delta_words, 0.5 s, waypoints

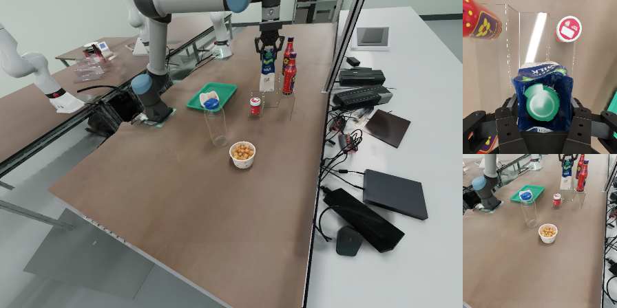R 145 334 892, 0 100 0, -99 0 13, 50. Camera 622, -9 76 64, 99 12 0

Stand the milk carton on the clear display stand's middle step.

R right 5 down 9 away 1 tipaway 0 close 1
